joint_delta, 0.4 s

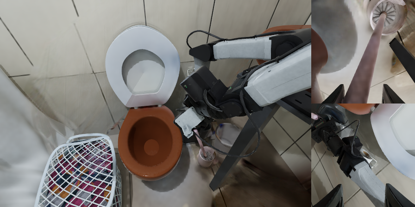R joints 113 154 98 1 31 -96, -146 354 707, 28 66 -70, -42 74 53, 45. L joints 89 206 107 -2 -4 51, -6 436 331, -7 -19 -98, 61 -79 11, 40. Camera -438 69 1122, 30 62 -72, 88 -48 -4

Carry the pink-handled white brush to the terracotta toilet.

R500500500500500500499 L477493504459540478492
